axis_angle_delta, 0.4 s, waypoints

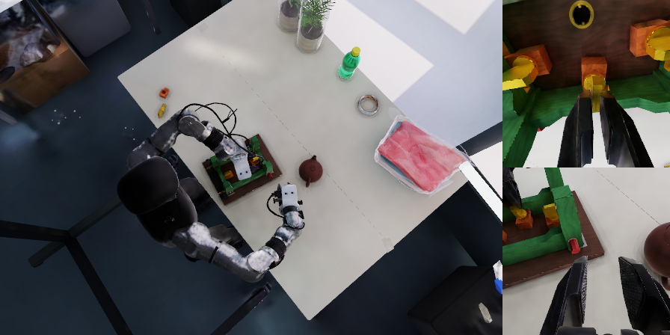R 338 -154 100, 44 75 -50, 86 -51 0, 27. L 277 30 60, 3 7 -100, -94 34 0, 7. Camera 107 -282 1257, 15 21 -97, 79 -61 -1

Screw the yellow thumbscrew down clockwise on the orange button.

right position: 0.0 0.0 0.0; gripper: 2.7
left position: -0.1 0.2 -0.3; rotation: 0.02 0.00 -1.00 40.5; gripper: 0.0
